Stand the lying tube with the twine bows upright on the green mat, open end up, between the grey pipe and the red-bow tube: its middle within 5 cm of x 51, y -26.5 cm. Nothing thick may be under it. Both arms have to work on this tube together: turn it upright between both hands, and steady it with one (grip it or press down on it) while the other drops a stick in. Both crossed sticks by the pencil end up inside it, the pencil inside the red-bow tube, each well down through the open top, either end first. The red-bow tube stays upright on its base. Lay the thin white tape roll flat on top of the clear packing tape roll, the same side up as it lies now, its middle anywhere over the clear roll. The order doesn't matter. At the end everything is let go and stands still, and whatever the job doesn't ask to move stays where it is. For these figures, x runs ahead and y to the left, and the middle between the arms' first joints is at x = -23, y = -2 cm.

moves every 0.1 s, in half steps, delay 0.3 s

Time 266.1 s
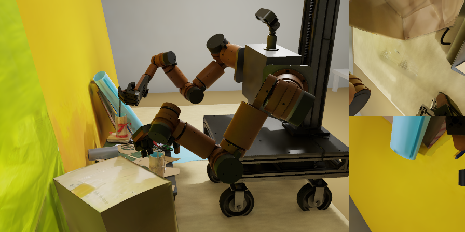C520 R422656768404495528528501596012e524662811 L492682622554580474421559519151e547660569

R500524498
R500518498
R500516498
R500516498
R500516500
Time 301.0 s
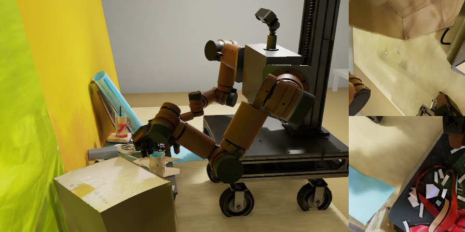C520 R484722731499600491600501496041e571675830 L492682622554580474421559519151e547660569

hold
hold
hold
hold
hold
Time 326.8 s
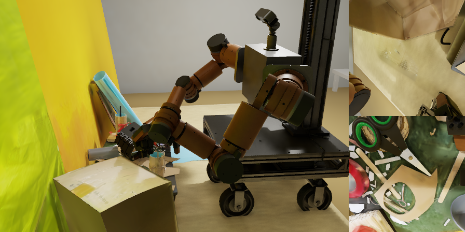C520 R443727700483598511591511539013e518648795 L492682622554580474421559519151e547660569

Re506508505
hold
hold
hold
hold
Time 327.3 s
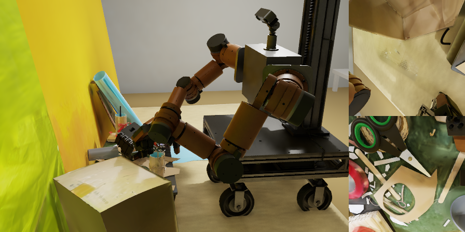C520 R443727700483598511591511539013e519649795 L492682622554580474421559519151e547660569

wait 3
R502494500
R502486500
R494480501498500504508
R488478503495500510508
R492488503497500508507
R496498502498500504500
R496498500498500504500
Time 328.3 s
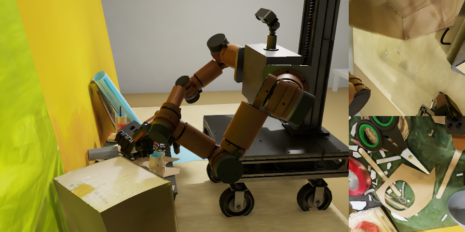C520 R443724700480597511591514539021e518649797 L492682622554580474421559519151e547660569

R496500502500500504500
hold
R500502500
hold
hold
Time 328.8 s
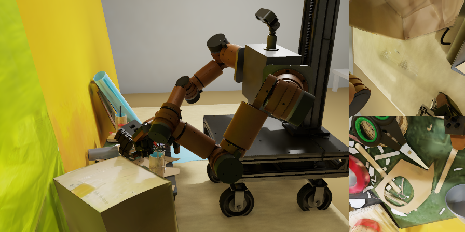C520 R441723701476597509590519539027e518650797 L492682622554580474421559519151e547660569

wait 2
R498502500
R498504498
R498504498
R498504500
R500504500
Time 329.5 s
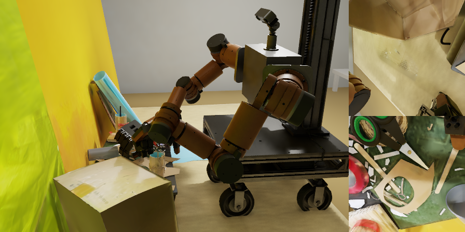C520 R441723701476597509590519539027e519650797 L492682622554580474421559519151e547660569

R502504500
R502504500
R502504500
R502504500
hold
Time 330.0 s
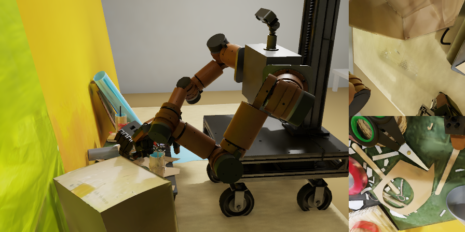C520 R441724701476597509590519539027e519650795 L492682622554580474421559519151e547660569

hold
hold
hold
R500500500500500502500
R502500498498500504500
R502500498498500504500
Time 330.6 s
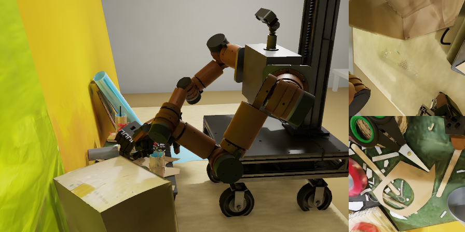C520 R442725701476597509590519539027e520651795 L492682622554580474421559519151e547660569

R502500500499500506500
hold
hold
hold
hold
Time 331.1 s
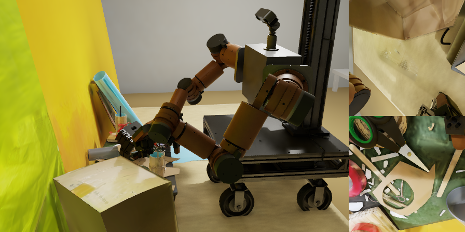C520 R442725701473596508590522538027e521651795 L492682622554580474421559519151e547660569

hold
hold
hold
R500498500
R500494500
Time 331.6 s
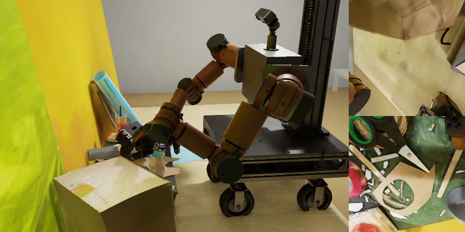C520 R442725701473596508590522538027e521652795 L492682622554580474421559519151e547660569

R500494500
R500494500
hold
hold
hold
hold
